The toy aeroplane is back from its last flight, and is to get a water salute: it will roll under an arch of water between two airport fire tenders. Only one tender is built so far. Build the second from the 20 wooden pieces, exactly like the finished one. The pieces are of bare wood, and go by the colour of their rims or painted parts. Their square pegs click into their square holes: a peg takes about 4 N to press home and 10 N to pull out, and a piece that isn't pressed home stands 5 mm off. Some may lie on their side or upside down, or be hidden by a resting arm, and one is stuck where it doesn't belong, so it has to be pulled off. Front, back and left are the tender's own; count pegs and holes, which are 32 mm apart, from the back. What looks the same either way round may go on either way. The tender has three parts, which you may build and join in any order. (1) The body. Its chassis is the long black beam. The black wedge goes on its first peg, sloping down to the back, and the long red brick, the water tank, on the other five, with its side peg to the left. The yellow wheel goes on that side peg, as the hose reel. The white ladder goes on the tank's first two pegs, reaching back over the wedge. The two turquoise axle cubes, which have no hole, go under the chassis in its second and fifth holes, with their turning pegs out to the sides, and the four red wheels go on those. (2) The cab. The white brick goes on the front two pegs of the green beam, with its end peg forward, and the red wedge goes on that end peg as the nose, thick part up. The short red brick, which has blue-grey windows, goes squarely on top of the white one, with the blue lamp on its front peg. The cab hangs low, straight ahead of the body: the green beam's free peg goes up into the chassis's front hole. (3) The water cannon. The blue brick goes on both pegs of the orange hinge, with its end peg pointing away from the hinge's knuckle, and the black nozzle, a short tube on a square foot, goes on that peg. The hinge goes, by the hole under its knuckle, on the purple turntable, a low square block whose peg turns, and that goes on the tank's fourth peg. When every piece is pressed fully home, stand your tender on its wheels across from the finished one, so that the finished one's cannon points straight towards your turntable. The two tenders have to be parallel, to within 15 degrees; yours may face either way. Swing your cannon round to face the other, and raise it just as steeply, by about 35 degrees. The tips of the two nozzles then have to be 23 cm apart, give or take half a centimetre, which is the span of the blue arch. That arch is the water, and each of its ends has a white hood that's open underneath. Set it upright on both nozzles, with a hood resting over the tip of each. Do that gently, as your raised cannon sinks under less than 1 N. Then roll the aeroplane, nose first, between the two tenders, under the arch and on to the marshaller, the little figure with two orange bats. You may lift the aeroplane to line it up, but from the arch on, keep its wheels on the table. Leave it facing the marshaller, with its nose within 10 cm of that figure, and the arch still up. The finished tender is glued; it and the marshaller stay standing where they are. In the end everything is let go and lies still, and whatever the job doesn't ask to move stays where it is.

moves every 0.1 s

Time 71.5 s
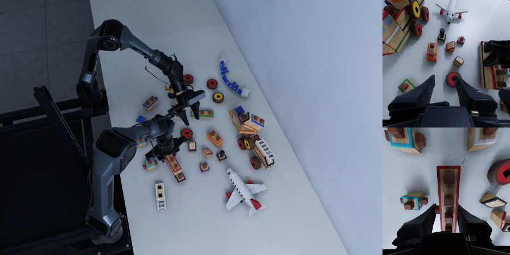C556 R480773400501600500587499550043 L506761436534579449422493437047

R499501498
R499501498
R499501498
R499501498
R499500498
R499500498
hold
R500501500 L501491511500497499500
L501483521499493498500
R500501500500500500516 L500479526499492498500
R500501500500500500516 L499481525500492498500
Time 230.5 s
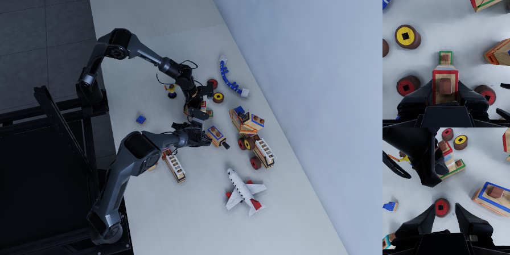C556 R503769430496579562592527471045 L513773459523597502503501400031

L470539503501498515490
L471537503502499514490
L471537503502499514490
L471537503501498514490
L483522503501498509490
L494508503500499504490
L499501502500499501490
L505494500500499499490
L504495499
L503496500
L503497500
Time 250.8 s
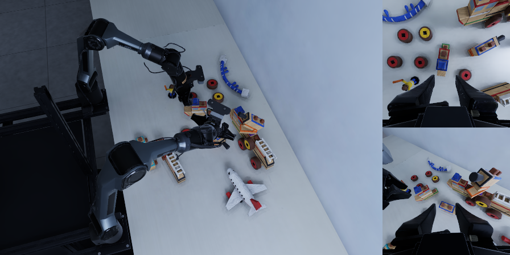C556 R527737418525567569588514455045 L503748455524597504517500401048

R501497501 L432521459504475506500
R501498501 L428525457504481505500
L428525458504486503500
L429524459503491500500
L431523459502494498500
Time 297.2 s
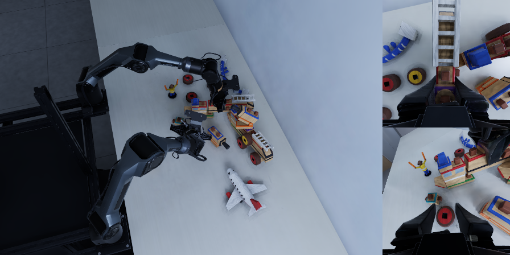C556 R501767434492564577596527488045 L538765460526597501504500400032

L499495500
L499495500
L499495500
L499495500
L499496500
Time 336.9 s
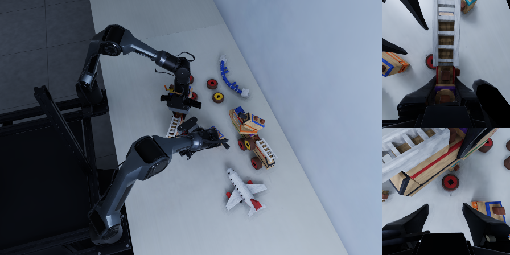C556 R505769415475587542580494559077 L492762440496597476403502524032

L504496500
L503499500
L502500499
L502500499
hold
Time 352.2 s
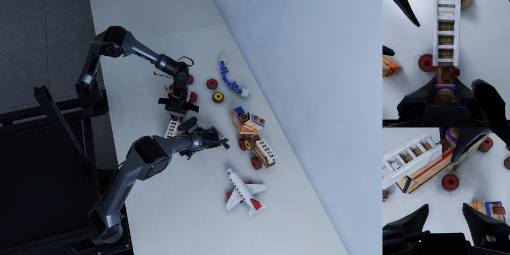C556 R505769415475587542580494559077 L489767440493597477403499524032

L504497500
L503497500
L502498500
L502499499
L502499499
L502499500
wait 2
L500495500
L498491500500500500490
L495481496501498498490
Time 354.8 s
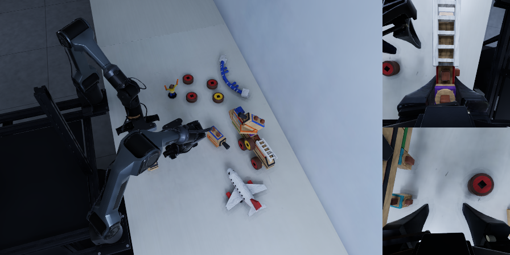C556 R489773409471593521580512559077 L457761413511597477410500457032

R497496498 L497507500
R497496498 L497506500
R498497498 L497506500
R499498499 L497506500
L497505501
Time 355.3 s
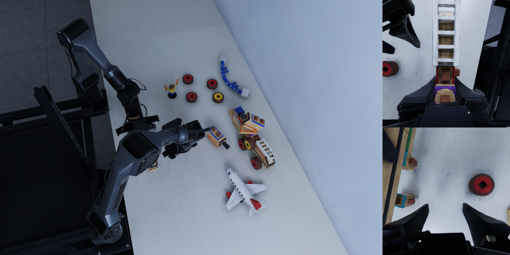C556 R489773409470593521579512559077 L456762412511597478410500457032

L498504501
L499502501
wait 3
L500502499
L499504498501500499490
L499503498
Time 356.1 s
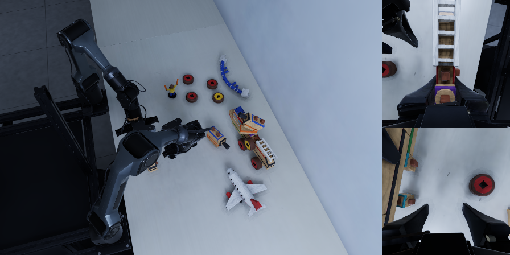C556 R489772408470593521579512560077 L456763412511597478409500458032

hold
hold
L501500501
L501500502
L501500501
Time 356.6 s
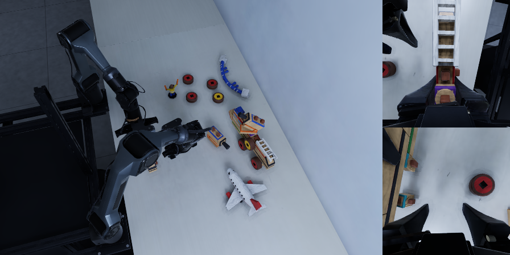C556 R489772408470593521579512560077 L456763412511597479409501458032

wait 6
L501500501
L501500502
L501502502500501500490
L500503501
L499504500
L499504500
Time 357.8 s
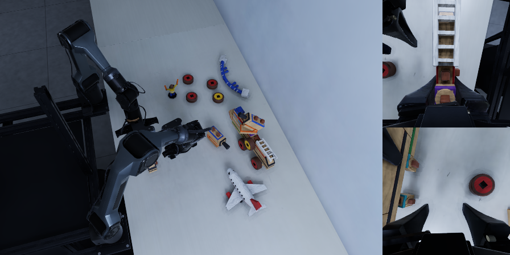C556 R489772408470593521579512560077 L456764412512597479409502459032

L499503500
L498503501
L498502500
L499501500
hold
hold
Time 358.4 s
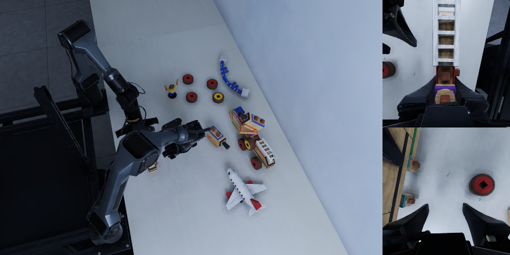C556 R489772408470593521579512560077 L456765412512597479409502459032

hold
hold
hold
hold
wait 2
L497506502501501501490
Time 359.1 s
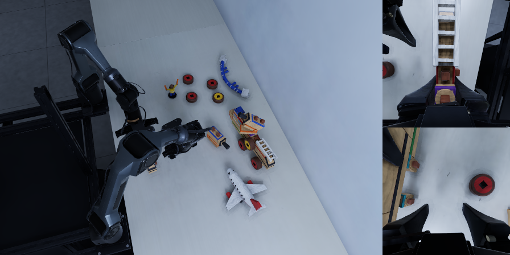C556 R489772408470593521579512560077 L455765412511597479409501459032

L494512503502501502490
L491513506503501503490
L489514509505501505490
L487515511506501506490
L485516512506501507490
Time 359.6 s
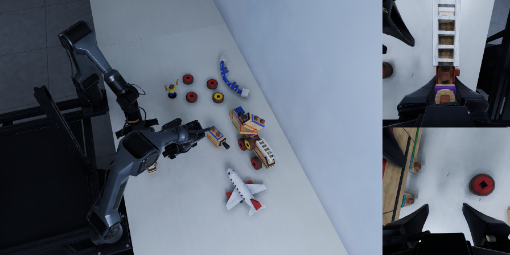C556 R489772408470593521579512560077 L455767412511597479409502459032

L486514511506501506490
L487512511505502506490
L487512511505501506490
L487512511505501506490
L487512510505501506490
L487512510505501506490
L493506507503501503490
L499501503501500501490
L502497499499500500490
L504494497498499499490
L503494497
L503495497
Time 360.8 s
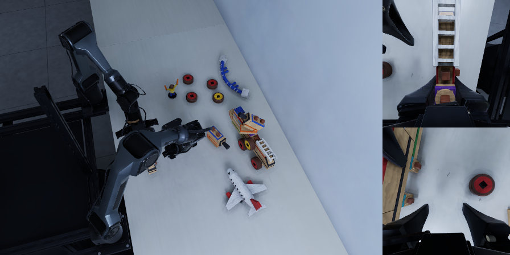C556 R489772408470593521579512560077 L455767412511597479409501459032

L503495498
L503495498
L503495497
L503495497
L503495498
L503496498
L503496498
L503496498
L503496498
L502496498
L502497498
L502497498
L503497498
L502497498
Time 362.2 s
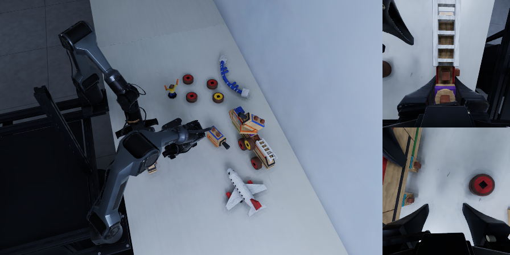C556 R489772408470593521579512560077 L455767412510597479409500459032

L502497498
L503497498
L503498498
L503498498
L503498498
L502499498
L502499499
L502499499
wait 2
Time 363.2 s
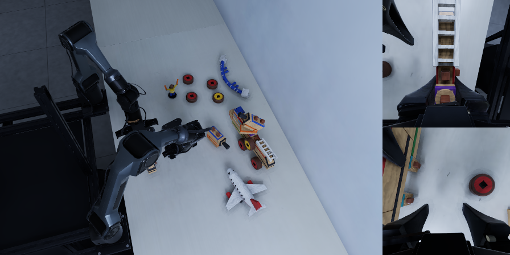C556 R489772408470593521579512560077 L455766412510597479409500459032

hold
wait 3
L498501501
L496503502501500501490
L496503502501500501519
L496504502501500502519
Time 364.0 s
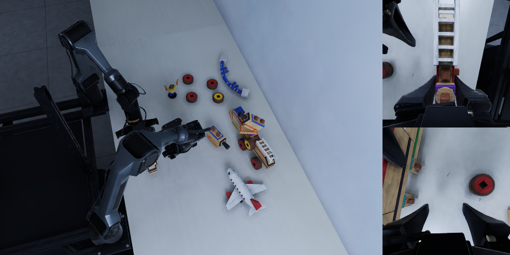C556 R489772408470593521579512560077 L456766412511597478409501459043

L496504503501501502512
L495506503
L494506503
L494506503
L495506503
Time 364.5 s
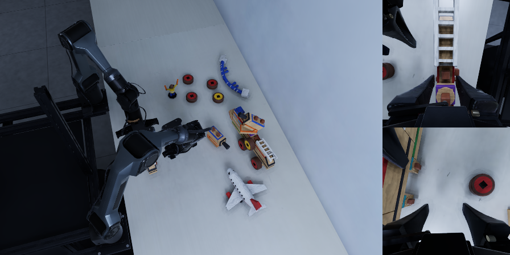C556 R489772408470593521579512560077 L456765412512597477409502459049

L495505503
L495499505
L494494506502499502500
L494482508
L496472509500498499500
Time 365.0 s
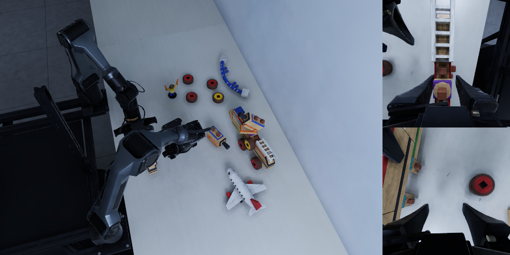C556 R489772408470593521579512560077 L454763413509597478409499459049

R493491502501501498500 L498461508497497496500
R487483503501501496500 L501455506494495492500
R478467506505502492500 L501443509491492488500
R472455509508501488500 L501435513489490485500
R467448508511502486500 L499433522488488482500
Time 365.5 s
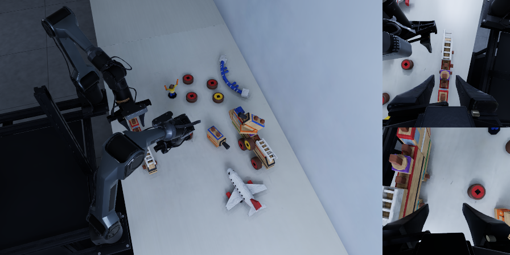C556 R482760410479594527581502559077 L454740415526591468413507450049

R466446505513502486500 L498436529488487481500
R464450497513504488500 L509454542491483481500
R464453492513505490500 L520468551494479482500
R463472479507509495500 L529508544500478495500
R463490469502513499500 L534539531503479508500
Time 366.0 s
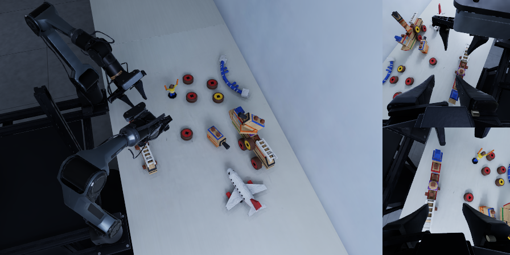C556 R466740406493591542583482552077 L459726432551581470431517430049

R475525469489514505471 L528553520503482516500
R487551473480513509471 L521555515502483518500
R496553485482509508484 L512542513500484514500
R496548492486505506500 L509528512498485510500
R497533498493502503500 L506515508498490505500
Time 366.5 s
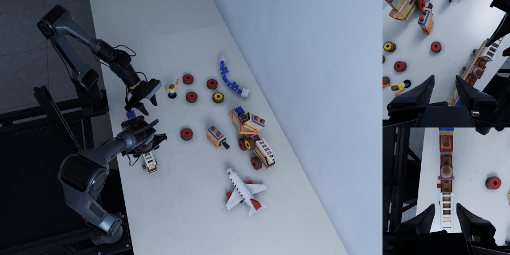C556 R461753397490596525590499543050 L466744438538591482444507417049

R499521502 L503507504499494502500
R500513503 L502503502499497500500
R499508502 L501503502
R498507502 L501503502
R498507501 L501502501
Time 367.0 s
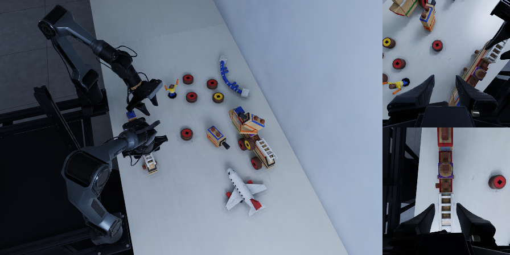C556 R461757397490597523591500542050 L467745439538591482448505415049

R498506501
R498506501
R498505501
R499503501
hold
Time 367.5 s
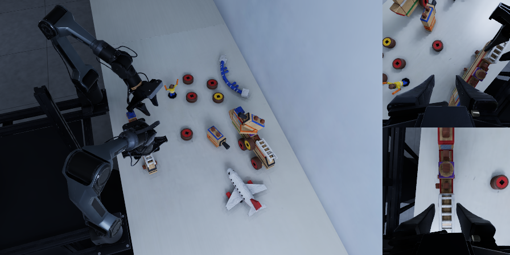C556 R460758397490597523591500542050 L467746439538591482448505415049

hold
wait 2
R500509502
R501518503500501500500
R500522504
R499521505
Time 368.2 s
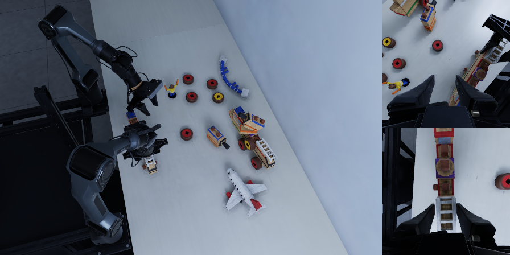C556 R460764398489597523591501540050 L467746439538591482448505414049

R499515505
R500510504
R500505502
R500502501
hold
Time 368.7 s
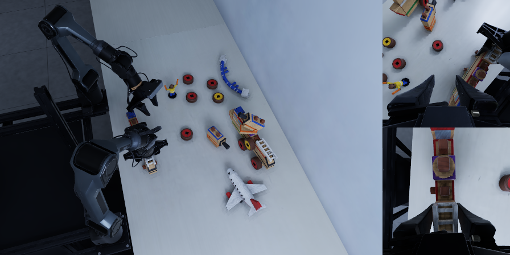C556 R460767400490597523592500540050 L467746439538591482448505414049

hold
R500500500500500500469
R500500499500500500469
R500500500500500500482
R500500499500500500488
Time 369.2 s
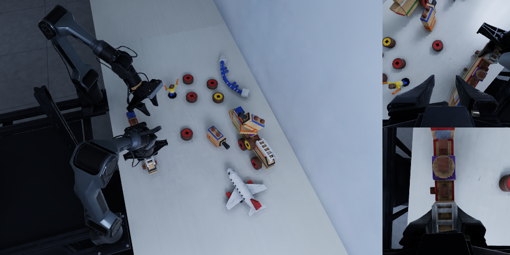C556 R460767400490597523591500541032 L467746439538591482448505414049

R500500500500500500488
R500500500500500500488
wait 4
R500496500 L510504505502498500524
R500491500 L519507509504496500524
R501483499 L536511511505492502512
R502476499501501500490 L550511510505488503500
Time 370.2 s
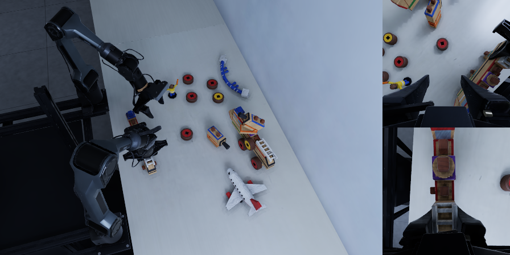C556 R459767398489597522591501541032 L473750442535593488454507412072

R511469500504505498490 L555514496502487505500
R521465503509509495490 L553518482500487508500
R525468505510510494490 L546525473498488509500
R523472505509509495490 L542531470498488509500
R516480505506506496490 L530531473498492507500
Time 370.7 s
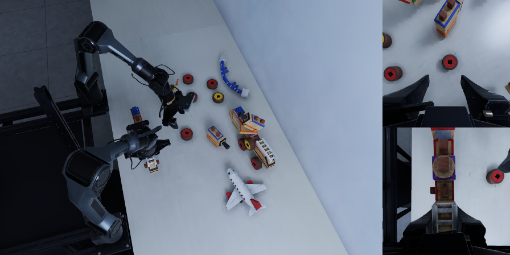C556 R464759397493596527594498534032 L494762436526596495471503404072

R511485506505504497490 L522529478498494505500
R508487506504502497490 L512519486499498502500
R508487507504502497490 L507510490
R508487507504502497490 L505501492
R508487507505502497490 L505496492
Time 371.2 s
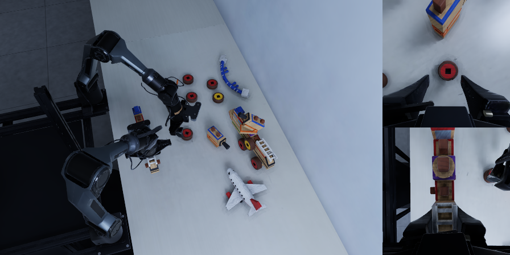C556 R464759397494596527595497533032 L498771434522598496474502403072

R507489506504502498490 L504494493
R505492505503501498490 L503494493
R503496504 L503494493
R501498502 L503494493
L503495494
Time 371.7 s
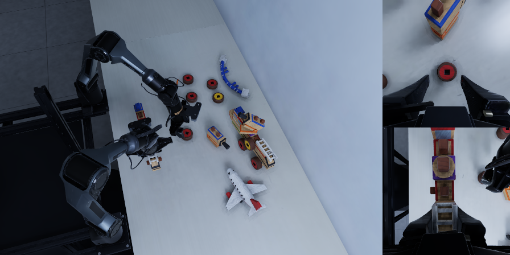C556 R466756398496595530595494531032 L498770433523597495474502404072

L502496496
L501498498
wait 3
L502500498
L503501496499499499500
L505509496
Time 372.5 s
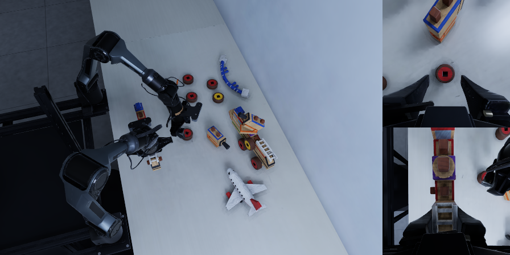C556 R466756398496595531595494531032 L499769431524597494474501403072

L506518498
L505521499
L504520500
L503515500
L503512500
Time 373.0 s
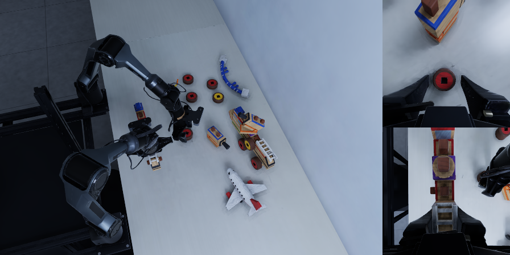C556 R466756398496595531595494531032 L501776431525597494475500403072

L502508501
L501505501
L501503501
L500503502
L500504502500500501468
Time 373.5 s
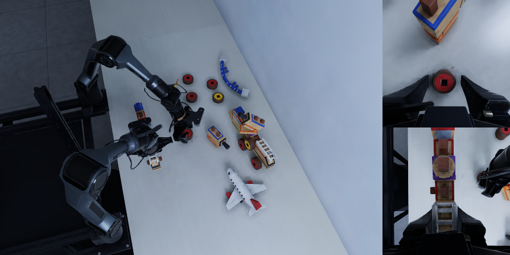C556 R466756398496595531595494531032 L502776430525597494475500403072

L500503502500500501468
L500502501500500500482
L499502501500500500491
L499502501500500500491
L499502501500500500491
L499502501
L499502500
L499502500
L499502500
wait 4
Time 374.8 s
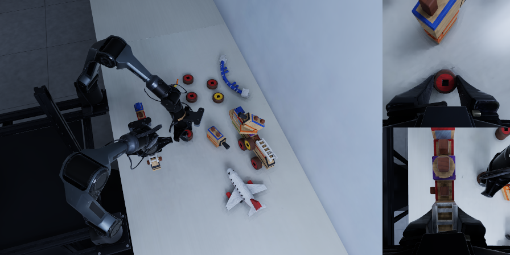C556 R466756398496595531595494531032 L502777430525597493475500403051

R500498494500499501490
R500495488499499502490
R503488469498490499490
R505482452496482496490
R511474443496479491490 L500494501
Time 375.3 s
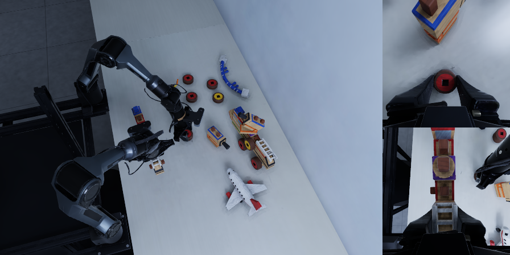C556 R469750390498595531591489540032 L502777430525597493475500403051

R517469442497480487490 L501488502
R524464447499488483490 L497475504495490501490
R528460452501495482490 L493461505489479503490
R532456464507508484490 L489455509481464506490
R535451475512517485490 L485456511475453508490
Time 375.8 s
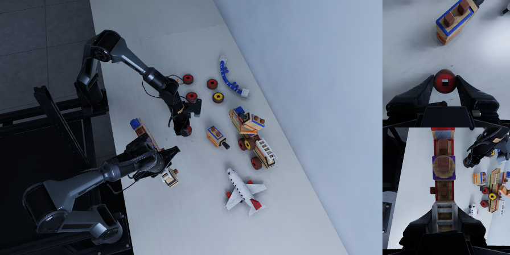C556 R482733371520591536582465545032 L500767432525596487499487401051

R534453497519526493490 L483462513472448510490
R531458515526532501490 L482465513470446511490
R525471534530533512490 L483465512469446512490
R520481545532533519490 L484465511469447512490
R513496553530530526490 L485465510468448512490
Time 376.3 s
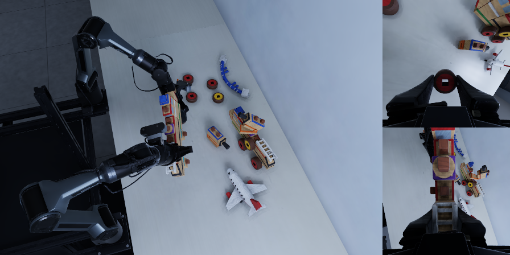C556 R491721378533579552593464496032 L493756439529591470569458441051

R507506557528528531490 L485465509467449512490
R499516559524526535490 L486465509466449513490
R494522559521526538490 L488465508465449513490
R488528556516525538490 L490467507465451512490
R484532552513524538490 L492468506464453512490
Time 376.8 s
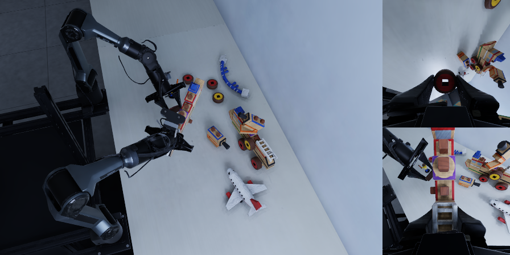C556 R488730401516576563589517457032 L486746442542580457591465523051

R483530544509521533490 L497477498471465509490
R484529536506519529490 L502485491478476506490
R486524526504515524490 L504491489488488503490
R489520520503513520490 L504494489494495501490
R493514514502510514490 L501495491
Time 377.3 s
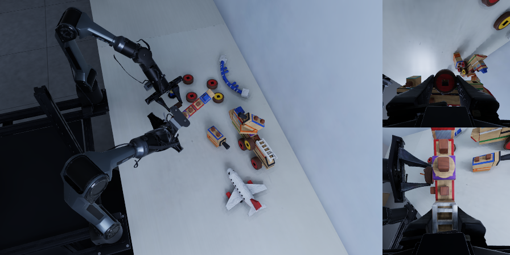C556 R481740413504575566564549440032 L487743441550573454581479555051

R497509510502508510490 L500495493
R499505506501505505490 L500495494
R500503503501502502490 L500495494
R500503502 L500495494
R499503502 L499494494
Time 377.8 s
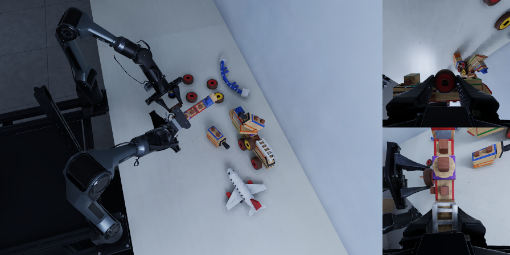C556 R481741415504574567556554437032 L487743440551573454581479555051

R499503501 L499494495
R499503501 L500495496
R499502501 L500495497
L500497498
L500498499
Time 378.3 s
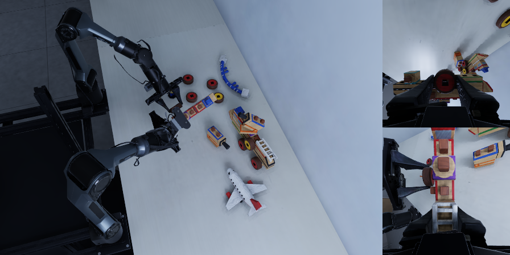C556 R481742415503574567557554438032 L487743439550573453581479555051

hold
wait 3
L499500498
L499500495499500499490
L500501495
L500502497
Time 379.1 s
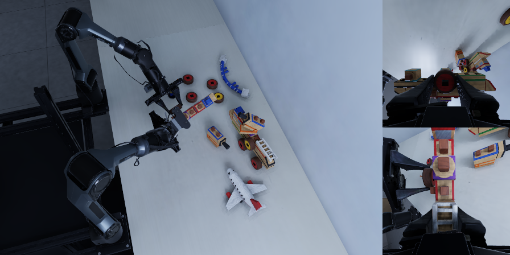C556 R480742415503574567557553438032 L487742437550571451581480555051

L500503500
L501504501
L502505501
L502506500
L502506500
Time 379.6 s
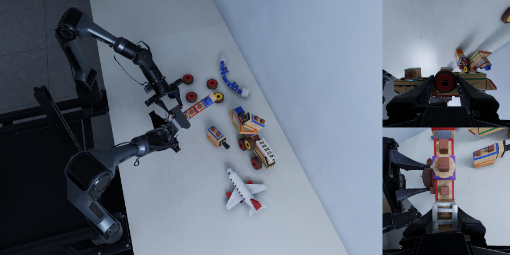C556 R480742415503574567557553438032 L487742437550571451581480555051

L502506501
L502506502
L501506502
L501506502
L501506502
L501505502
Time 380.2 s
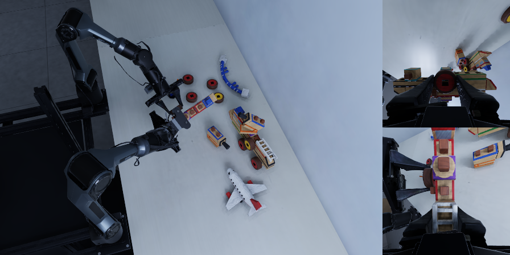C556 R481742415503575567557553437032 L487742437551571451581480555051

L501504501
L500503501
L500503501
L499502501
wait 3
L498498501499500501490
L498495502
L498497503
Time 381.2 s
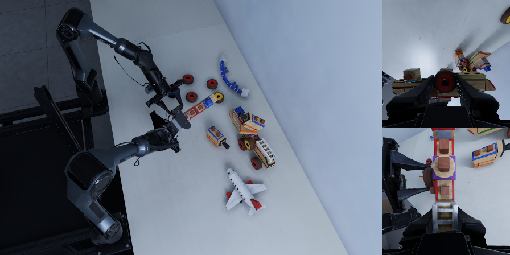C556 R481742415503575566556553437032 L488743437551571452581480555051

L498499504
L498500504
L498501503
L498500501499502500490
L498499499
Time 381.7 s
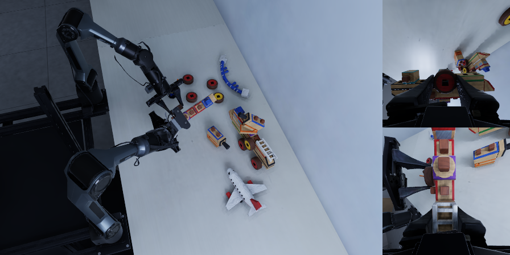C556 R480742415503575566557553437031 L488743438551571452581479555051

L498499498
L499500497
L499500497
L500500497
L500500498
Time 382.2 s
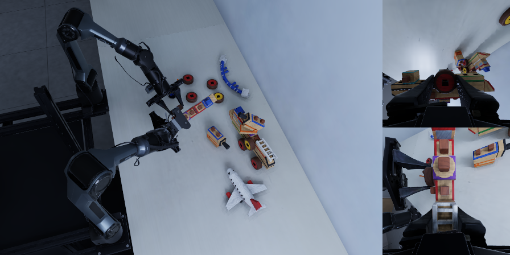C556 R481742415503575566557553437031 L488743438551571452581479555051

L499500498
L499499498
L499499498
L499499498
L500499498
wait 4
